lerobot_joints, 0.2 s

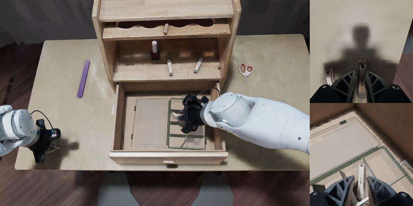R joints -1 -45 -33 -98 83 22 5, 442 -64 65, 25 53 -81, 85 -52 -7, 19. L joints -32 -21 72 -97 -29 21 -45, 324 413 44, -2 -1 -100, -98 -21 2, 13. Camera 150 -9 867, 39 5 -92, 2 -100 -5
{"right_j1.pos": -1.0, "right_j2.pos": -44.7, "right_j3.pos": -32.6, "right_j4.pos": -98.4, "right_j5.pos": 83.3, "right_j6.pos": 21.8, "right_j7.pos": 5.4, "right_grip.pos": 23, "left_j1.pos": -32.1, "left_j2.pos": -20.6, "left_j3.pos": 71.6, "left_j4.pos": -97.5, "left_j5.pos": -29.0, "left_j6.pos": 21.0, "left_j7.pos": -45.3, "left_grip.pos": 16}

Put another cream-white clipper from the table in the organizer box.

{"right_j1.pos": 1.3, "right_j2.pos": -42.7, "right_j3.pos": -32.4, "right_j4.pos": -100.6, "right_j5.pos": 83.7, "right_j6.pos": 23.4, "right_j7.pos": 6.0, "right_grip.pos": 21, "left_j1.pos": -38.3, "left_j2.pos": -20.4, "left_j3.pos": 72.6, "left_j4.pos": -101.5, "left_j5.pos": -27.5, "left_j6.pos": 22.2, "left_j7.pos": -50.4, "left_grip.pos": 0}
